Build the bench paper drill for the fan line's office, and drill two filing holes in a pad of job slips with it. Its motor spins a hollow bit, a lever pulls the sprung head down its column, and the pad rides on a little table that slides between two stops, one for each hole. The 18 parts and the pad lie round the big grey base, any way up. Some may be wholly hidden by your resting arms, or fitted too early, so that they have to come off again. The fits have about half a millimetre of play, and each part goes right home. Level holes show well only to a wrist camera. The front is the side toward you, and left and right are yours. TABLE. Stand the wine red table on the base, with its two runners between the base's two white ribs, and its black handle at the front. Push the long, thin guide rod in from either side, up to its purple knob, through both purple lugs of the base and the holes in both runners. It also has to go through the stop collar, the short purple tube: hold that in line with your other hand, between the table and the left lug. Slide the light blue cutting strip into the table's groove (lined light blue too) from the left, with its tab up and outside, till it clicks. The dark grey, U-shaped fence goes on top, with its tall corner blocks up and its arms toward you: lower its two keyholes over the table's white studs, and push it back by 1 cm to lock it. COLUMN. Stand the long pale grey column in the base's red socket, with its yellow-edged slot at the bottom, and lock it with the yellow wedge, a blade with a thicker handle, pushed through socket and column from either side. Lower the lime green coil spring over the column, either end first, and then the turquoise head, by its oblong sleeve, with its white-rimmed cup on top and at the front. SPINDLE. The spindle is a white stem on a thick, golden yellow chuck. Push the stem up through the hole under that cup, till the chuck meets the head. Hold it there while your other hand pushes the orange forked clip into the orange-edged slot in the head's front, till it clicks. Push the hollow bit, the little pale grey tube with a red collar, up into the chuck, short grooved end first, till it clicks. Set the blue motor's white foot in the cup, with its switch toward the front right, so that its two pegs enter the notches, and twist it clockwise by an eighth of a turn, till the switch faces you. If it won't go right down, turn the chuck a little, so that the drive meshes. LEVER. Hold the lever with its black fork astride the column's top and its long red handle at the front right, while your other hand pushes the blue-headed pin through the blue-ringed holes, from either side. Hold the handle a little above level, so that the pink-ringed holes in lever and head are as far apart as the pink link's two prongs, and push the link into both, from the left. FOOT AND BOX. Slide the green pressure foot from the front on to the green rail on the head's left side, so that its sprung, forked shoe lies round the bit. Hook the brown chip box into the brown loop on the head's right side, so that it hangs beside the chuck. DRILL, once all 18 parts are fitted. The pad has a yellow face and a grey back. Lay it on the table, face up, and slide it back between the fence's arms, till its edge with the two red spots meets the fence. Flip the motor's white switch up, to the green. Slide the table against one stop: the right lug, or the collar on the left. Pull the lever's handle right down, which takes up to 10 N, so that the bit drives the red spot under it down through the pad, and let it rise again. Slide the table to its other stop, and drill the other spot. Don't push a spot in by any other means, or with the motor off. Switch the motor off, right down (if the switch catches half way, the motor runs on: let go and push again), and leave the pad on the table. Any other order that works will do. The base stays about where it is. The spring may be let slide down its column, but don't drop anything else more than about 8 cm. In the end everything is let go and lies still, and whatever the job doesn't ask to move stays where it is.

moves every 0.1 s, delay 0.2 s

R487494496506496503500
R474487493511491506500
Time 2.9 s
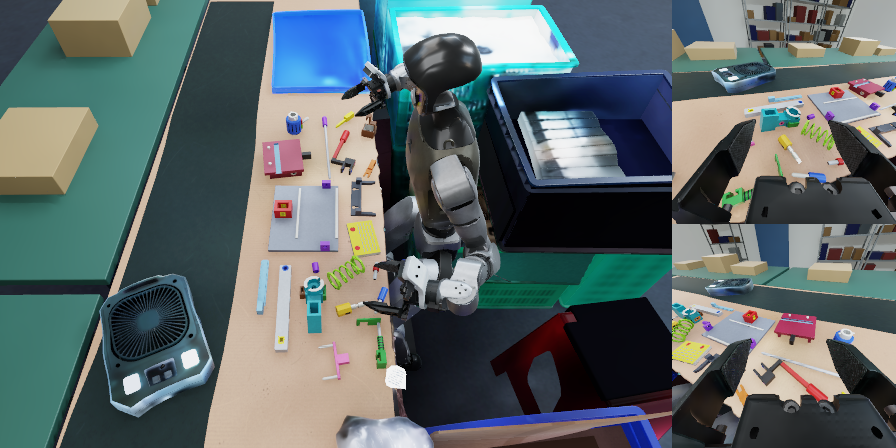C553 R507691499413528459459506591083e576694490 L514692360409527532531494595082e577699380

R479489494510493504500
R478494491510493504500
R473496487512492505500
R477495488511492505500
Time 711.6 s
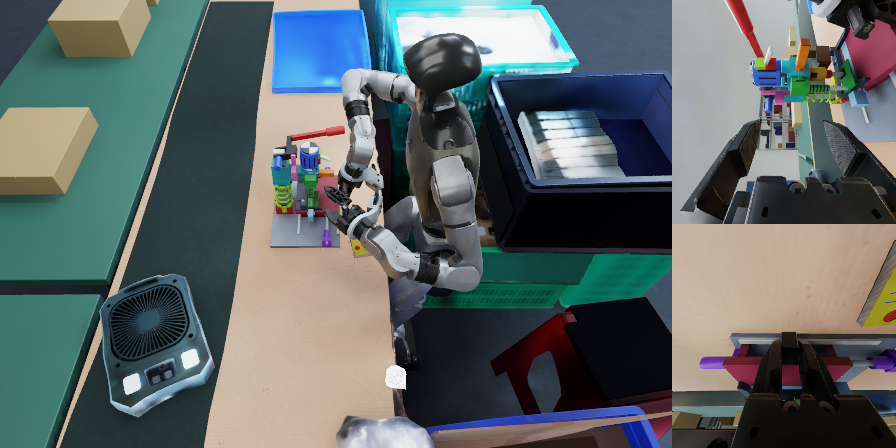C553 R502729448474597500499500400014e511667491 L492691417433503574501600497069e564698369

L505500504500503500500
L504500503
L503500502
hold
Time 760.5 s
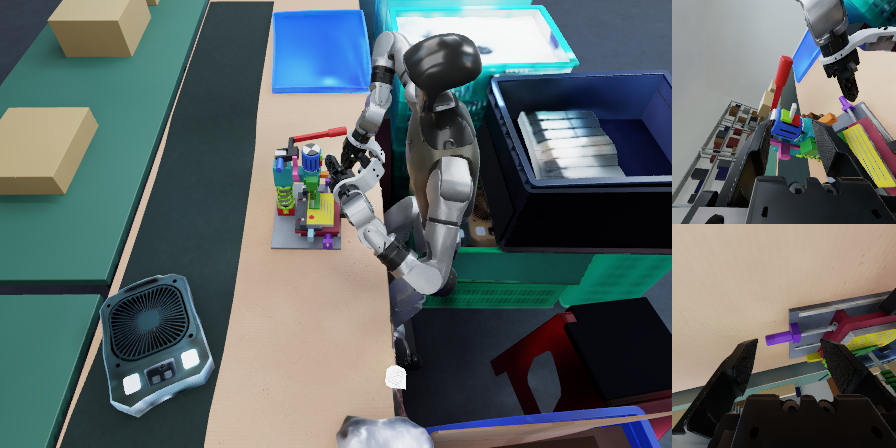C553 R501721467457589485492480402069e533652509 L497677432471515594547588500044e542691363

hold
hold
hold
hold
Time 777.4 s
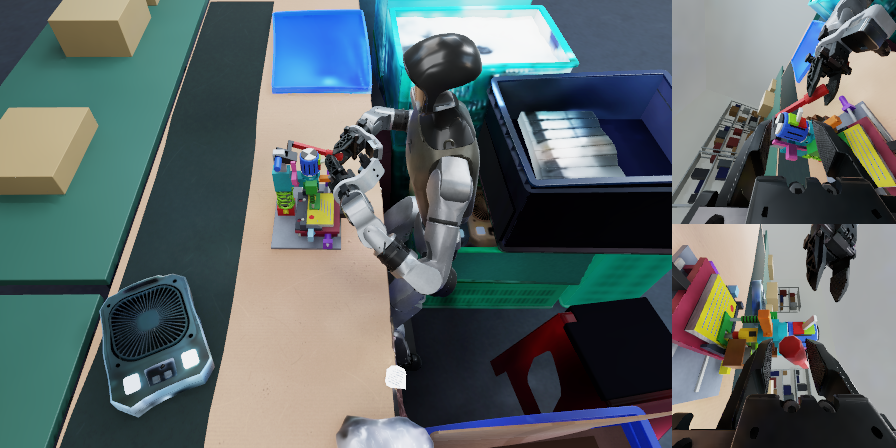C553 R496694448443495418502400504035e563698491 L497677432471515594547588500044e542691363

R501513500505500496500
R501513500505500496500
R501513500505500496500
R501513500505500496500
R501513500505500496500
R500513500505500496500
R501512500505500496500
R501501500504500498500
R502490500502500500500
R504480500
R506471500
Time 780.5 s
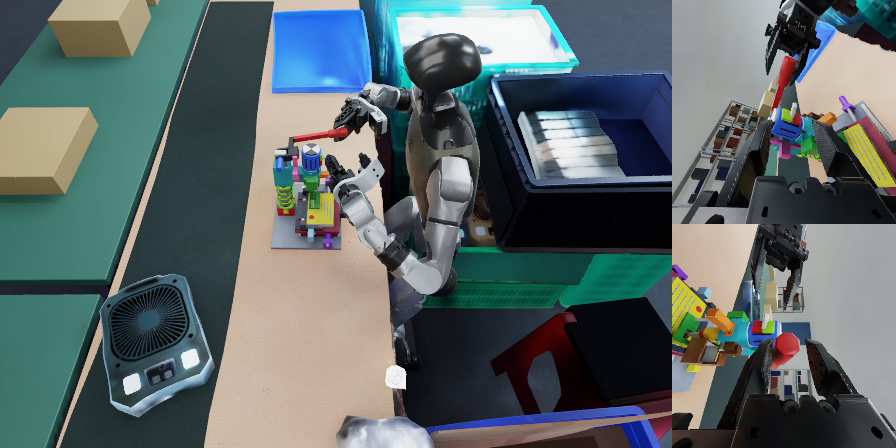C553 R497673448443501418498400501035e561691501 L497677432471515594547588500044e542691363

hold
hold
hold
hold
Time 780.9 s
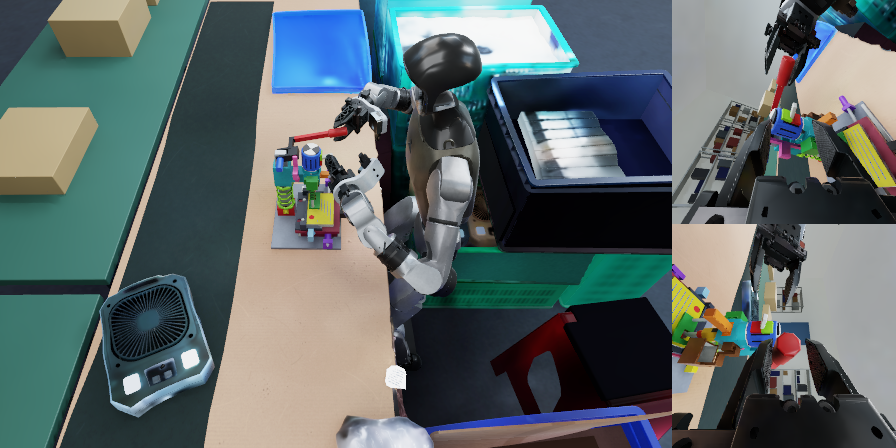C553 R497673448443500418499400501035e561691501 L497677432471515594547588500044e542691363

hold
hold
hold
hold
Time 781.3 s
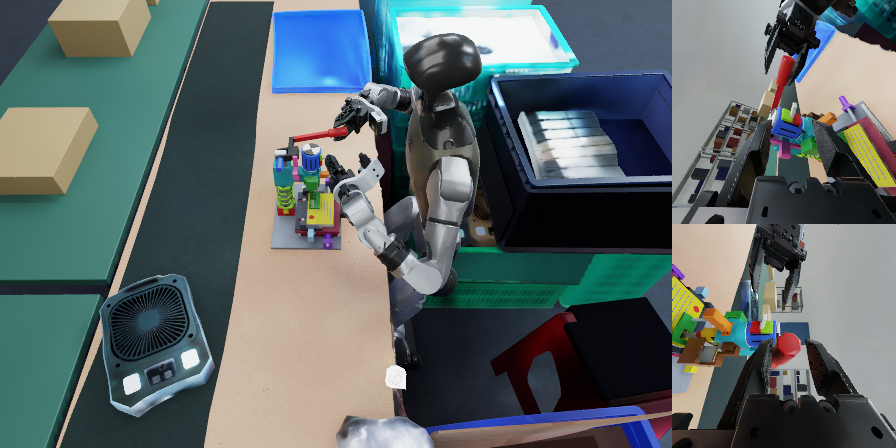C553 R497672448443500418499400501035e561691501 L497677432471515594547588500044e542691363

hold
hold
hold
hold
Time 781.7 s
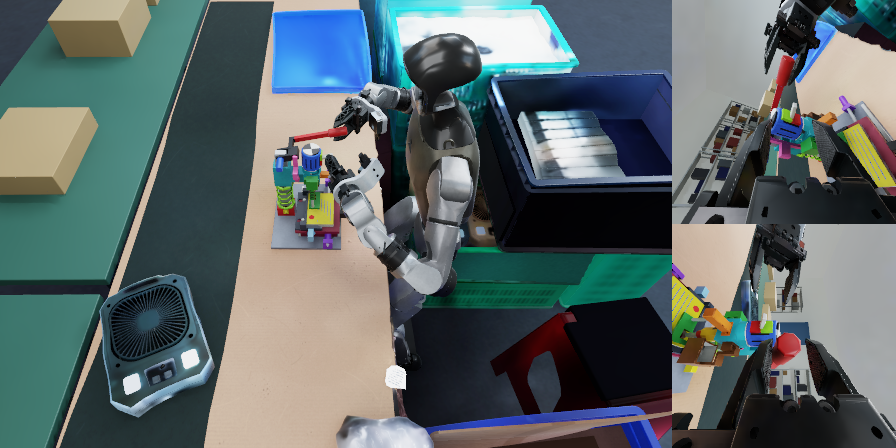C553 R497672448443500418499400501035e561691501 L497677432471515594547588500044e542691363

hold
hold
hold
hold
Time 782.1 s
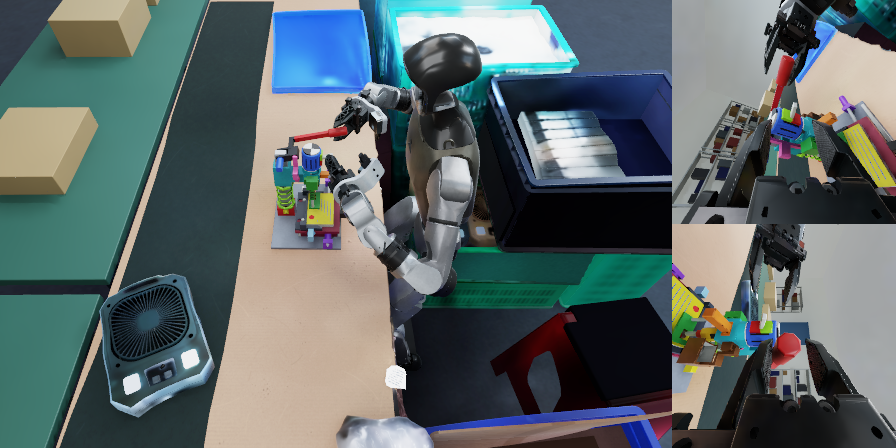C553 R497672448443500418499400501035e561691501 L497677432471515594547588500044e542691363

hold
hold
hold
hold
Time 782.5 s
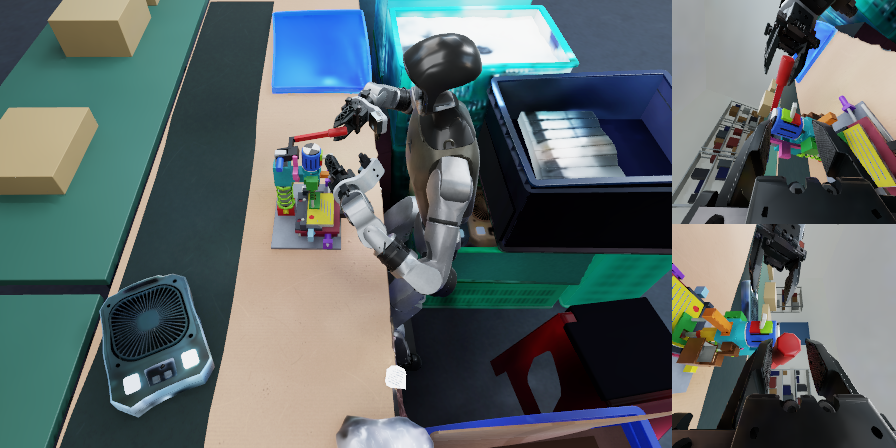C553 R497672448443500418499400501035e561691501 L497677432471515594547588500044e542691363

hold
hold
hold
hold
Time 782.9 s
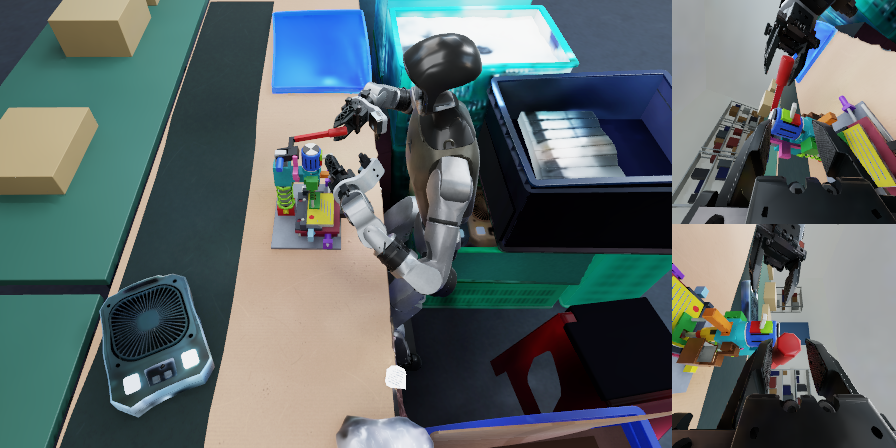C553 R497672448443500418499400501035e561691501 L497677432471515594547588500044e542691363

hold
hold
hold
hold
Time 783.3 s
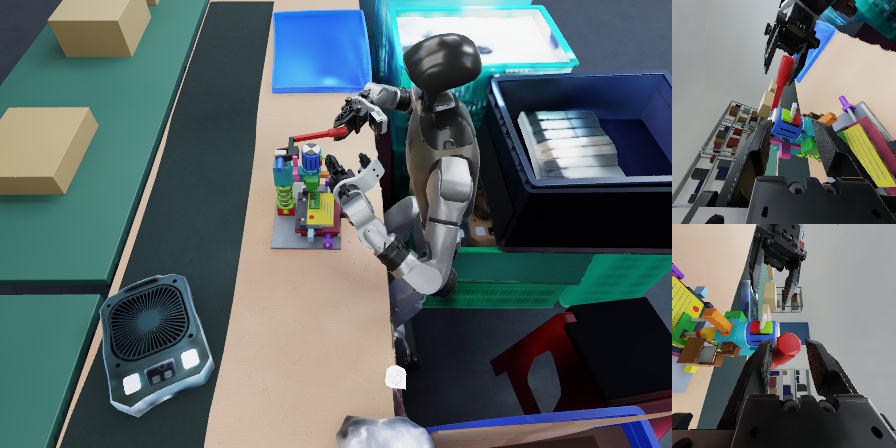C553 R497672448443500418499400501035e561691501 L497677432471515594547588500044e542691363

hold
hold
hold
hold
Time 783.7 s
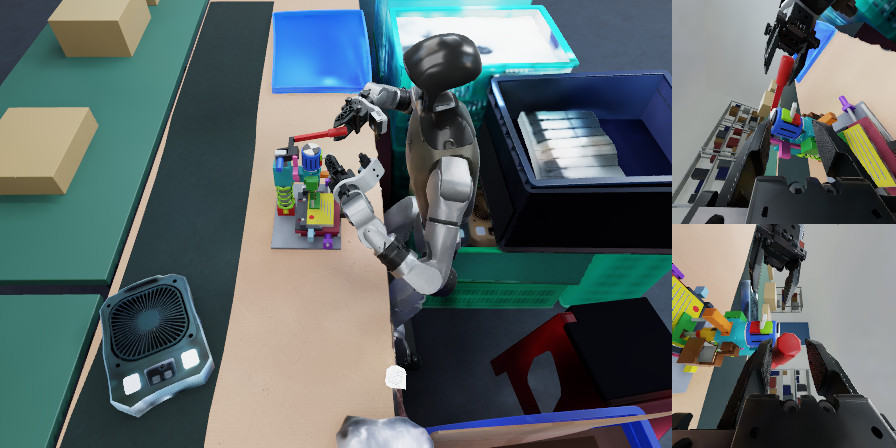C553 R497672448443500418499400501035e561691501 L497677432471515594547588500044e542691363

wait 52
L501505497499501499500
L503510494498501499500
L504514492497502499500
L504513491497502499500
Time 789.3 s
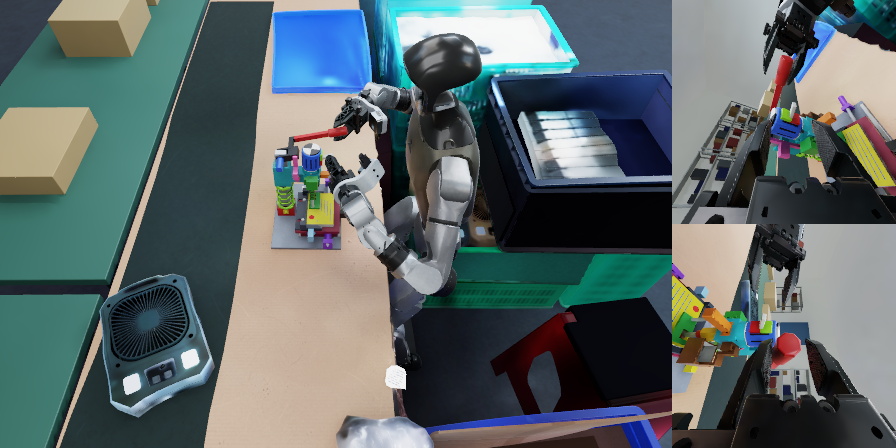C553 R497672448443500418499400501035e561691501 L497679431472517594548588499044e543691362

L503513491496502500500
L503514491496502499500
L502509494
L502510495498501500485
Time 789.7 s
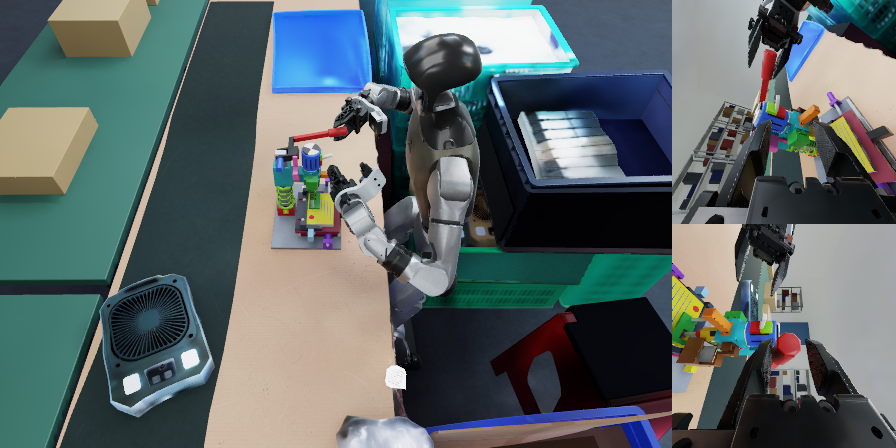C553 R497672448443500418499400501035e561691501 L499684428474521594549587494044e546691361

L502512496497501500485
L502516496496501499492
L503517496496502499500
L504518496496502498500
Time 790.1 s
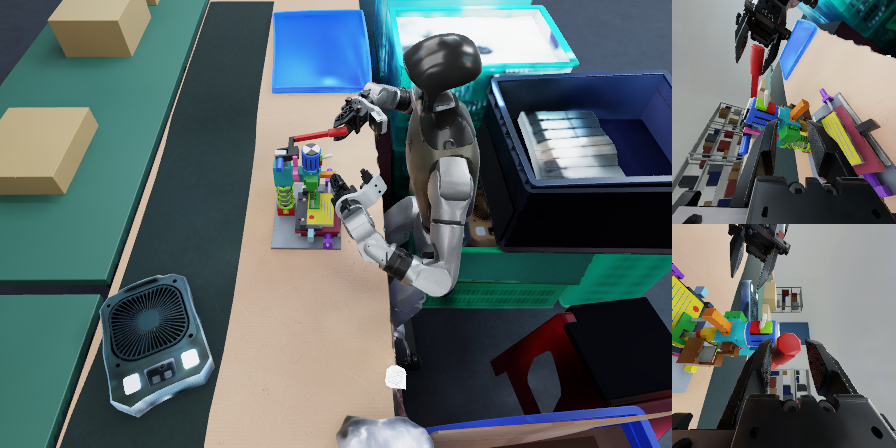C553 R497672448443500418499400501035e561691501 L499688427475524594549587491030e547691361

L504518496497502498500
L504516497497502499500
L503516498497502499485
L503516499497502499485
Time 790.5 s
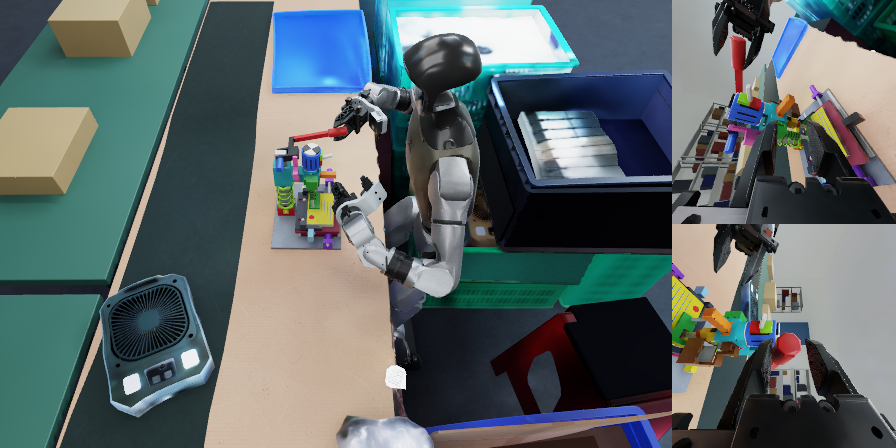C553 R497672448443500418499400501035e561691501 L501694425477529593550585486030e548691361

L503518499497502498492
L504518499496503498500
L504518499496503498500
L504517499497503498500e501506505
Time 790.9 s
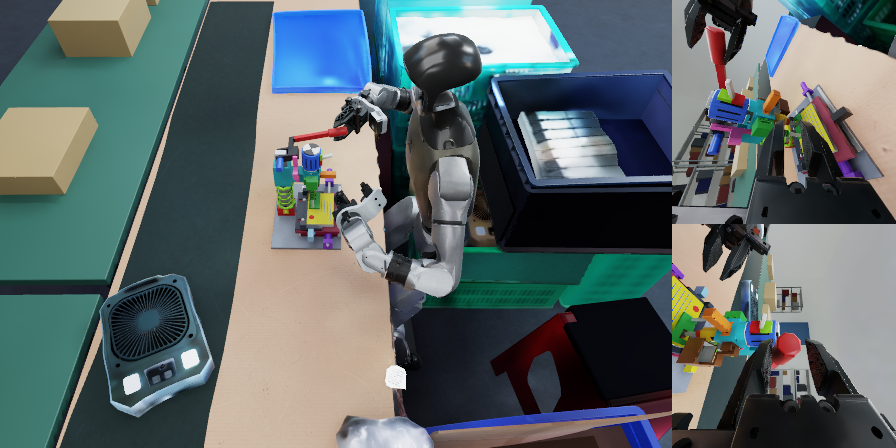C553 R497672448443500418499400501035e561691501 L501699425480533592551584481016e549692362

L503515499497502499500e501507506
L503515499497502499490
L502516499496502499490
L503517500497502499500
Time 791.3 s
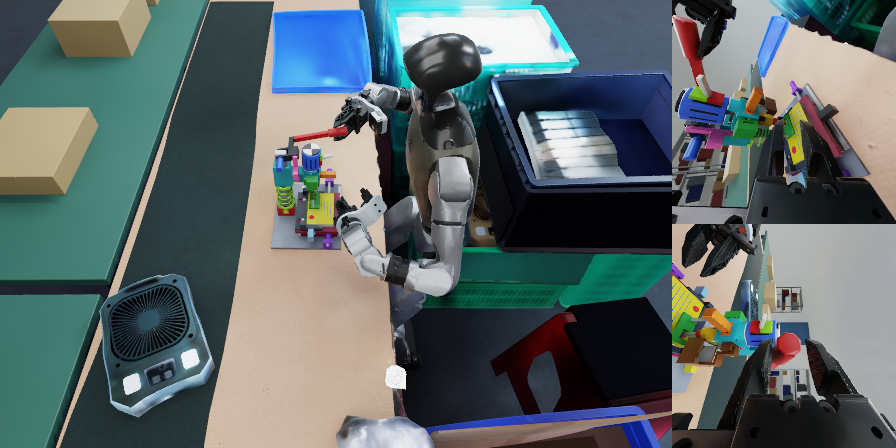C553 R497672448443500418499400501035e561691501 L502705425483537591552582476009e549694363

L503518501497502499500
L503517501497502499500
L503516501497502498500
L503513501498502499500
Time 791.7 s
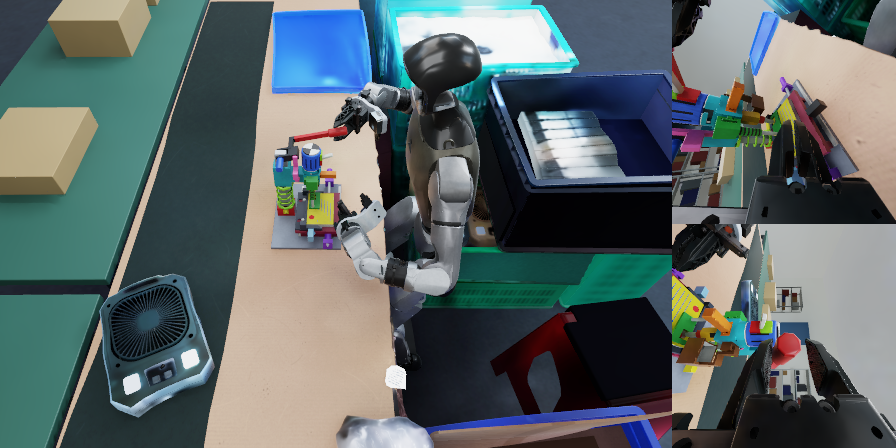C553 R497672448443500418499400501035e561691501 L503712424485542590553580471002e548695364

L502509501
L502508502499502499496
L502508504
L502508504499502499500
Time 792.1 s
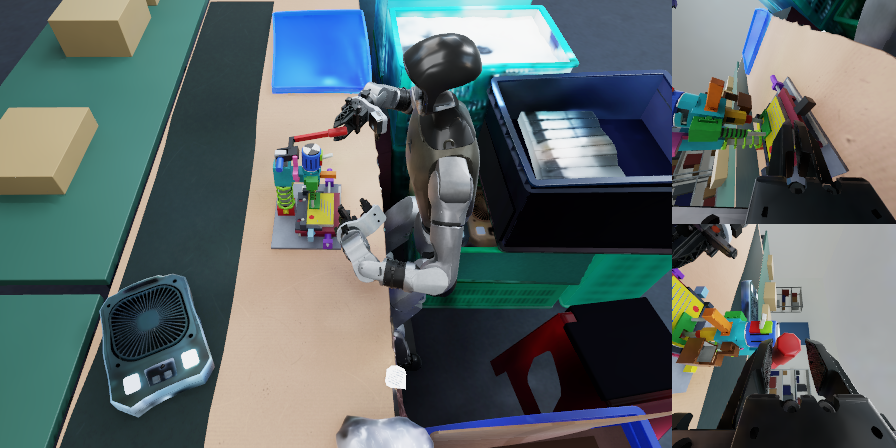C553 R497672448443500418499400501035e561691501 L504715424487544589553579469001e548695365

L502508504
L502507503499501500500
L502506503
L502505503499501499500
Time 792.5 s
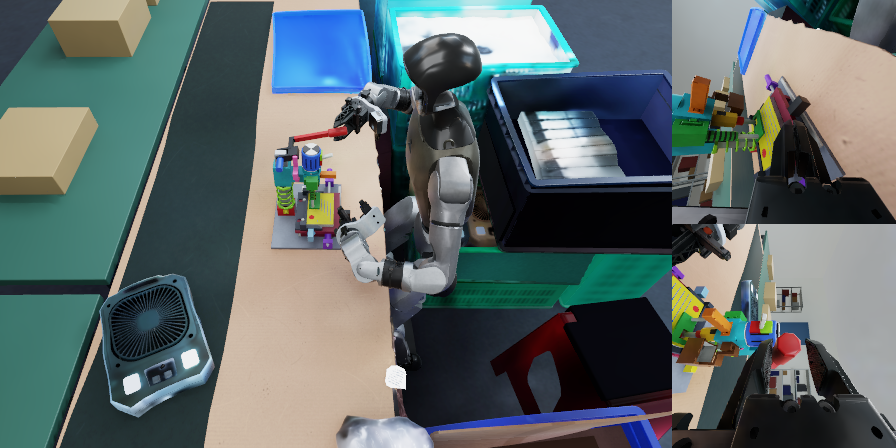C553 R497672448443500418499400501035e561691501 L504719425488546588553578466000e547696366

L502505503
L502505503
L501505503499501499500
L502505503
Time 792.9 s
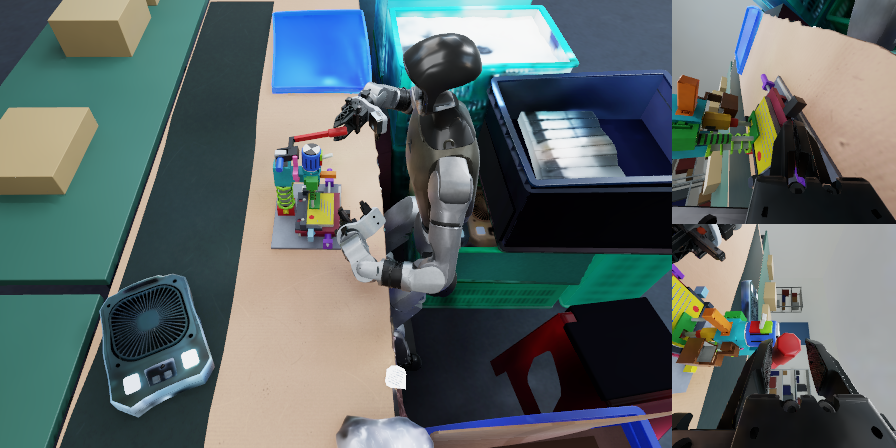C553 R497672448443500418499400501035e561691501 L504721425489548587554577465000e547697367

L502505503
L502505503
L502505504500502500500
L502504504
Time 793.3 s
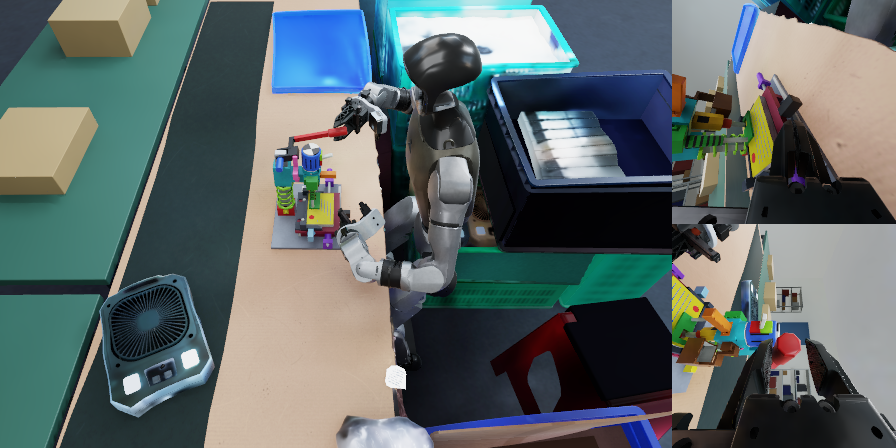C553 R497672448443500418499400501035e561691501 L504723426489549587554576464000e547697368

L502504503499502499500
L502503503
L501501503
L501500502
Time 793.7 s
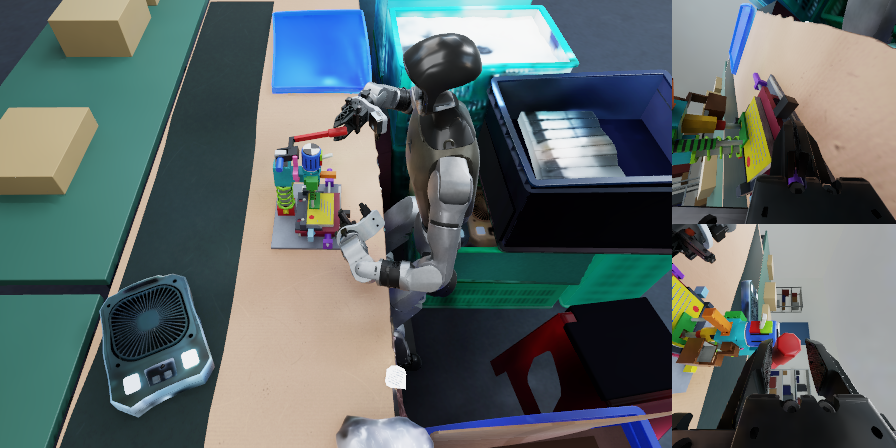C553 R497672448443500418499400501035e561691501 L505724426491550586553576462000e547698368

hold
hold
hold
hold
